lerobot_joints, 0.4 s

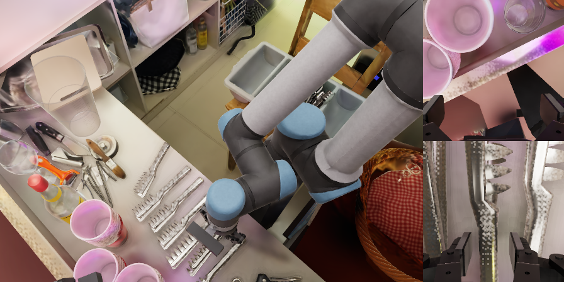R joints -188 -98 150 -142 -90 -27, 13 -162 46, 0 0 -100, 100 -2 0, 34. L joints -203 -118 116 -88 -91 18, 65 160 319, -1 1 -100, -86 50 1, 85. Camera -89 10 960, 28 -36 -89, -79 -62 0
{"right_j1.pos": -187.9, "right_j2.pos": -98.2, "right_j3.pos": 149.9, "right_j4.pos": -141.7, "right_j5.pos": -89.9, "right_j6.pos": -26.8, "right_grip.pos": 40, "left_j1.pos": -203.1, "left_j2.pos": -117.6, "left_j3.pos": 116.4, "left_j4.pos": -88.5, "left_j5.pos": -90.5, "left_j6.pos": 17.9, "left_grip.pos": 100}

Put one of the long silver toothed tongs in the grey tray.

{"right_j1.pos": -187.6, "right_j2.pos": -96.7, "right_j3.pos": 150.2, "right_j4.pos": -143.4, "right_j5.pos": -89.9, "right_j6.pos": -26.6, "right_grip.pos": 0, "left_j1.pos": -203.1, "left_j2.pos": -117.6, "left_j3.pos": 116.4, "left_j4.pos": -88.5, "left_j5.pos": -90.5, "left_j6.pos": 17.9, "left_grip.pos": 100}
